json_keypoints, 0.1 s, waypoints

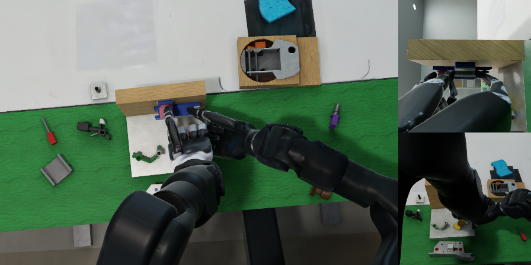R 495 26 99, 45 89 1, 1 1 -100, 28, tips 6 95 173, 8 142 187, -6 94 121, -25 98 124, -43 98 120. L 491 73 150, 95 31 -6, -7 2 -100, 19, tips 4 119 162, 5 163 167, 14 113 108, 34 116 106, 51 119 104. Camera 306 23 1218, 13 -1 -99, -5 -100 0
{"right": {"points": [440.6, -81.1, 97.1, 494.8, 25.6, 122.7, 495.4, 25.9, 74.4], "thumb": [6.5, 94.5, 172.7], "index": [8.1, 141.8, 186.8], "middle": [-6.4, 94.3, 120.6], "ring": [-24.6, 97.7, 123.7], "little": [-42.9, 98.4, 119.9]}, "left": {"points": [376.9, 35.7, 157.0, 489.4, 73.4, 130.2, 492.2, 72.5, 169.0], "thumb": [4.4, 119.3, 161.9], "index": [5.2, 162.9, 167.4], "middle": [13.9, 112.7, 108.3], "ring": [34.5, 115.7, 106.2], "little": [51.2, 119.4, 104.3]}}

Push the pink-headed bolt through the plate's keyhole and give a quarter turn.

{"right": {"points": [440.7, -83.1, 95.0, 495.2, 23.7, 106.2, 495.5, 23.8, 86.2], "thumb": [6.6, 94.0, 172.8], "index": [8.2, 141.4, 186.7]}, "left": {"points": [375.0, 35.6, 157.5, 486.5, 74.2, 125.9, 490.5, 73.0, 170.7], "thumb": [4.4, 120.1, 161.6], "index": [5.2, 161.8, 167.3]}}
